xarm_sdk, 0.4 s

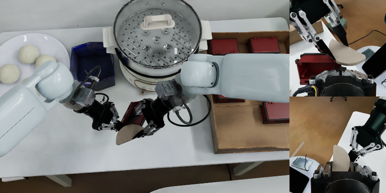R 367 35 190, -21 62 -76, 95 32 0, 45. L 379 55 145, -29 -57 -77, -87 49 -4, 3. Camera 91 18 1094, 39 -3 -92, -8 -100 0
right.set_servo_cartesian([366.7, 35.0, 190.3, -179.6, -40.7, 108.6])
right.set_gripper_position(428)
left.set_servo_cartesian([378.9, 54.5, 144.7, -177.0, -39.9, -121.3])
left.set_gripper_position(25)

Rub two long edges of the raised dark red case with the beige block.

right.set_servo_cartesian([372.1, 29.0, 188.9, -178.6, -41.1, 108.4])
right.set_gripper_position(0)
left.set_servo_cartesian([380.1, 54.2, 145.2, -176.8, -40.0, -121.3])
left.set_gripper_position(0)
